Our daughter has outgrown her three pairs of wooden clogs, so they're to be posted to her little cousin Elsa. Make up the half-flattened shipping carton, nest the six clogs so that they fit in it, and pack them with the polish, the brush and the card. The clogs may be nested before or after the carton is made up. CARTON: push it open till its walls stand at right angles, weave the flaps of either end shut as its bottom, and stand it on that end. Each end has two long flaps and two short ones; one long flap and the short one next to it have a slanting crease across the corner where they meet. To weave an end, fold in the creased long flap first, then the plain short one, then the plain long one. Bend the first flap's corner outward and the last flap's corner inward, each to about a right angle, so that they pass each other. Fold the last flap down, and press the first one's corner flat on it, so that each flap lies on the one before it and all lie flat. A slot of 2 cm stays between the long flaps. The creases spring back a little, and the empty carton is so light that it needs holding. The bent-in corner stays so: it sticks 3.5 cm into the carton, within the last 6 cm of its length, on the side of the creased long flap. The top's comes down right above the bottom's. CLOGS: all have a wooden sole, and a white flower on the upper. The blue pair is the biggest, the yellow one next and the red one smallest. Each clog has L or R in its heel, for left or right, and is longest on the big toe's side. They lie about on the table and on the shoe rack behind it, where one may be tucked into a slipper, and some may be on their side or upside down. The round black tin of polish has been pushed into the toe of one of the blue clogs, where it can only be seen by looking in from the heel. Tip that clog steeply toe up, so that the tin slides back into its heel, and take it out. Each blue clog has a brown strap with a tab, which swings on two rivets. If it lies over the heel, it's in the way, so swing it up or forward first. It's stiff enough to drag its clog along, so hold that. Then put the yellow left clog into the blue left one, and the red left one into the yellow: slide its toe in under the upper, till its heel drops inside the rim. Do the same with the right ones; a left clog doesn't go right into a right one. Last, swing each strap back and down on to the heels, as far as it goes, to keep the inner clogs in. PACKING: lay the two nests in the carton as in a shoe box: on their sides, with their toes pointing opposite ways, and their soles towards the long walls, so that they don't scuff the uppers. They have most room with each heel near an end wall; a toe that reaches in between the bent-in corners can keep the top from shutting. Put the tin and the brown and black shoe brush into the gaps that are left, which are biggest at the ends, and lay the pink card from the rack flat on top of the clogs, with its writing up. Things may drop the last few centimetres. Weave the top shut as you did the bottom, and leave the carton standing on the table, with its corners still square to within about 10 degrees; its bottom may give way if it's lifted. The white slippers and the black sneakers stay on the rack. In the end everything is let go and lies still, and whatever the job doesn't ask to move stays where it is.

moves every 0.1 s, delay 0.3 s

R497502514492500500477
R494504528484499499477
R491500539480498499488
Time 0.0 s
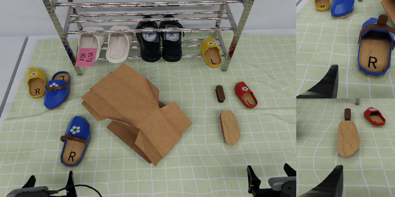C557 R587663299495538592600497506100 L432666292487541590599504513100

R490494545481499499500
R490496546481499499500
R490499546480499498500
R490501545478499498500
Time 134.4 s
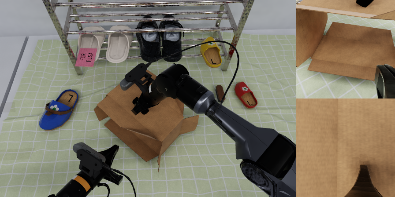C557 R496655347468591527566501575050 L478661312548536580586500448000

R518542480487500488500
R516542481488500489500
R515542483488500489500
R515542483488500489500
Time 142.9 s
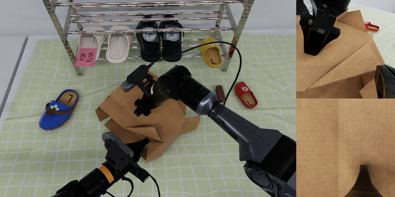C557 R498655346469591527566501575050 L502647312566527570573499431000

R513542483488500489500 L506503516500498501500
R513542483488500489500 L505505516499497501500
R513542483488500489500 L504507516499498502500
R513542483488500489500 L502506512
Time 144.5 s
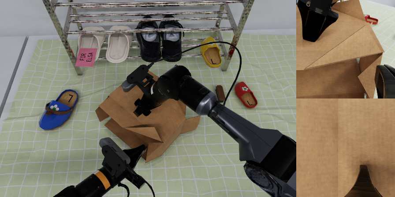C557 R498655346469591527566501575050 L500652307568531567570499429000

R513542483488500489500 L519524490495507507500
R513542483488500489500 L520520504496503506500
R513542483488500489500 L521515517497500504500
R513542483488500489500 L517510515498499503500
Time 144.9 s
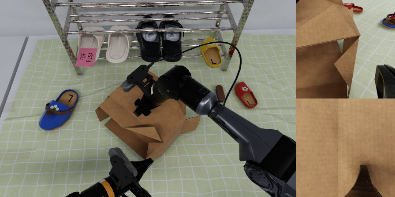C557 R498655346469591527566501575050 L505658300572537558563499422000

R513542483488500489500 L509505508
R513542483488500489500 L496503506500498501500
R513542483488500489500 L486503508500495501500
R513542484488500489500 L486503510500495501500
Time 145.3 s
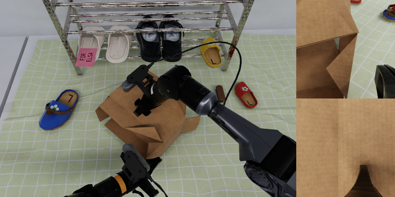C557 R498655346469591527566501575050 L510662303571542556562499422000

R513542483488500489500 L489503508500496501500
R513542483488500489500 L491504508500496501500
R513542483488500489500 L491505507500497502500
R513542483488500489500 L491507510500496502500
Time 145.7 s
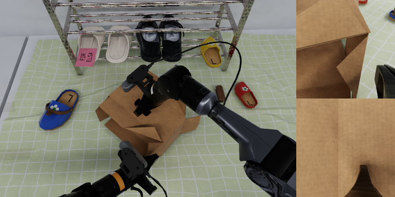C557 R498655346469591527566501575050 L508662306569543559566499425000

R513542483488500489500 L490509512499495502500
R513542483488500489500 L494511512499496503500
R513542483488500489500 L497512512498497503500
R513542483488500489500 L499508509
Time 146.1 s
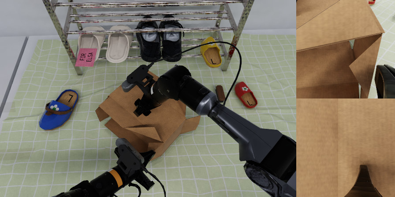C557 R498655346469591527566501575050 L505663309565543562569499428000

R513542483488500489500 L500504506
R513542483488500489500 L491497498502498499500
R513542483488500489500 L481492493503497497500
R513542483488500489500 L479484481505500495500
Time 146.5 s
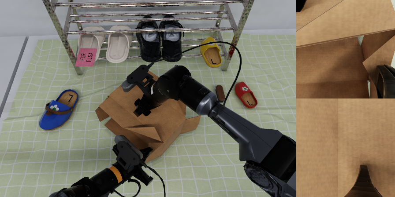C557 R498655346469591527566501575050 L503665312563545563571499430000

R513542484488500489500 L481477471507503493500
R513542483488500489500 L487474463509506491500
R513542483488500489500 L491474459509508491500
R513542484488500489500 L496484471506507494500
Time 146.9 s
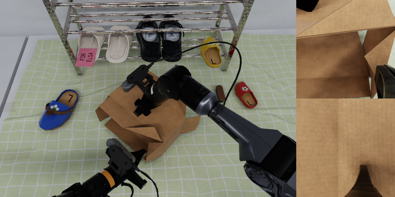C557 R498655346469591527566501575050 L498662308563541566572499431000

R513542483488500489500 L498492486503503497500
R513542483488500489500 L499500495
R513542483488500489500 L500503496
R513542484488500489500 L499504497
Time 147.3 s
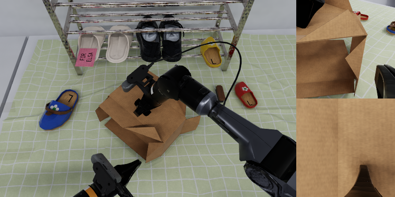C557 R498655346469591527566501575050 L495653298571529565568499426000

R513542484488500489500 L500503497
R513542483488500489500 L500502498
R513542483488500489500
R513542484488500489500
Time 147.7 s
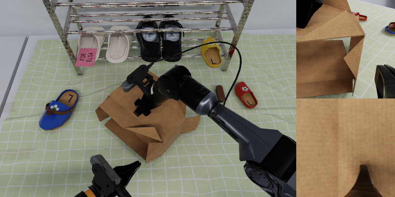C557 R498655346469591527566501575050 L495653297571528564567499426000

R513542483488500489500
R513542483488500489500
R513542483488500489500
R513542483488500489500 L504495514500498500500
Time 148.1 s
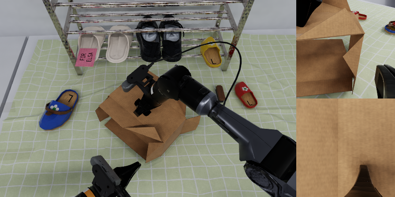C557 R498655346469591527566501575050 L495654297571529564567499426000

R513542483488500489500 L507491528500495500500
R513542483488500489500 L508490527501496499500
R513542483488500489500 L510491528500496499500
R513542483488500489500 L512491530500496499500
R513542483488500489500 L516489529501497499500
R513542484488500489500 L518489526
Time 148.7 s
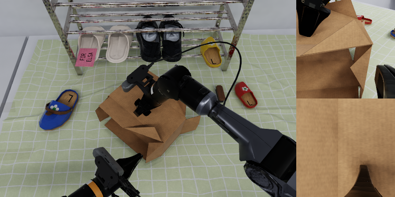C557 R498655346469591527566501575050 L497651303569528567570500428000

R513542484488500489500 L516489527501498499500
R513542483488500489500 L513490530501497499500
R513542483488500489500 L509495527500496500500
R513542484488500489500 L506500523499497501500
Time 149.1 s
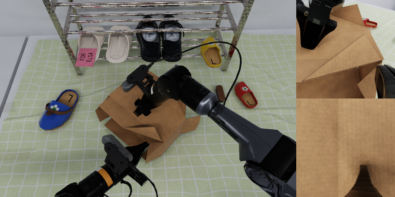C557 R498655346469591527566501575050 L502649311567528568571500430000

R513542483488500489500 L504506519498497501500
R513542484488500489500 L502509518498497502500
R513542483488500489500 L502508513498498501500
R513542483488500489500 L500505509
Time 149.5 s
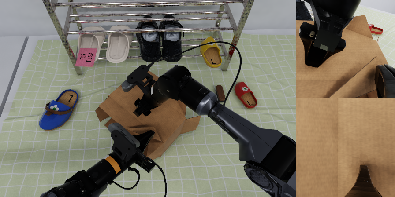C557 R498655346469591527566501575050 L505647318565527571573500432000

R513542484488500489500 L490504495
R513542483488500489500 L480503483
R513542483488500489500 L478503482
R513542483488500489500 L482505475500502500500
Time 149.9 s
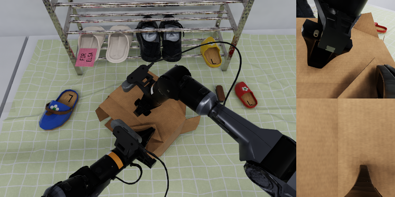C557 R498655346469591527566501575050 L505649320564529571574500433000

R513542483488500489500 L486507471500504499500
R513542484488500489500 L489508468500505499500
R513542483488500489500 L494504479500504499500
R513542483488500489500 L498501482501504499500
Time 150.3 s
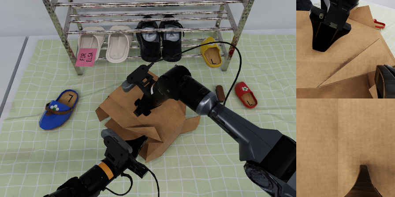C557 R498655346469591527566501575050 L499650313564530571574500433000

R513542483488500489500 L499501483501504498500
R513542483488500489500 L499503482500505499500
R513542483488500489500 L499503484500504499500
R513542484488500489500 L500501487500504499500
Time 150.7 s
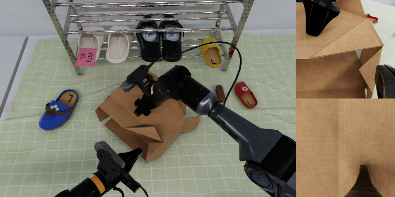C557 R498655346469591527566501575050 L496652305567530568571500430000

R513542483488500489500 L501501489500503499500
R513542483488500489500 L500501490
R513542483488500489500 L500501490500502500500
R513542483488500489500 L499502492500502500500
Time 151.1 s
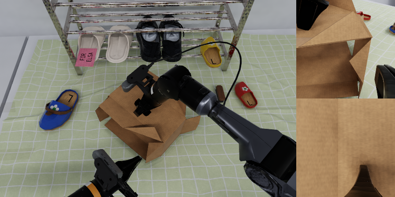C557 R498655346469591527566501575050 L496654300570530565568500427000

R513542483488500489500 L499502493
R513542483488500489500 L500502495
R513542483488500489500 L500501497
R513542483488500489500
